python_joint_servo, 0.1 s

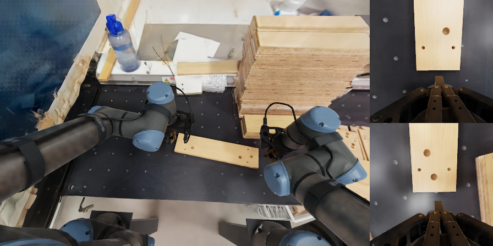R joints -71 -76 -146 -47 93 -62, 318 -319 58, 1 6 -100, 99 -17 0, 0. L joints -101 -94 -129 -46 87 87, 384 79 57, -1 -6 -100, -99 15 0, 0. Camera 78 4 742, 48 4 -87, 5 -100 -1
right.servo_j([-1.242, -1.318, -2.547, -0.819, 1.626, -1.083])
right.gripper.move(0.000)
left.servo_j([-1.757, -1.648, -2.253, -0.807, 1.511, 1.522])
left.gripper.move(0.000)

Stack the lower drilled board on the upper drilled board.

right.servo_j([-1.232, -1.324, -2.548, -0.814, 1.624, -1.072])
left.servo_j([-1.752, -1.650, -2.254, -0.804, 1.512, 1.533])
